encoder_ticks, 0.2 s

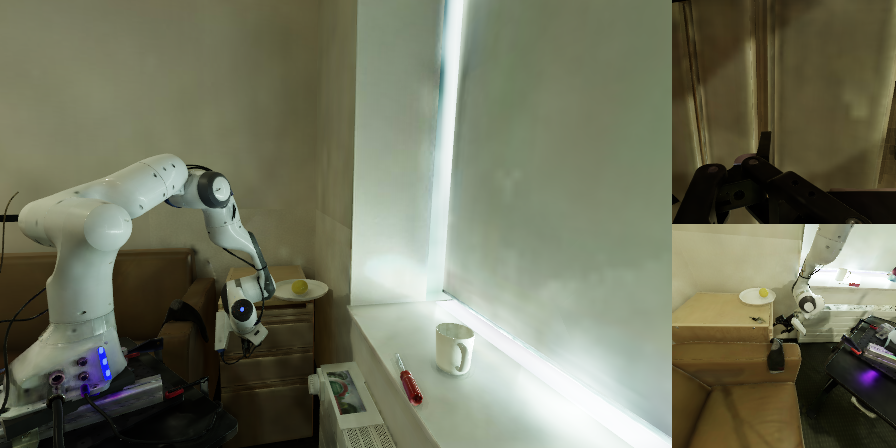R joints 16 64 -3 -104 135 137 -79, 574 208 -125, 48 60 -64, 39 51 77, 87. Camera -201 -843 520, 78 61 -14, 62 -79 2
2225,2780,2019,862,3584,3606,1149,87

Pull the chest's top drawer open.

2231,2792,2024,891,3584,3627,1172,87
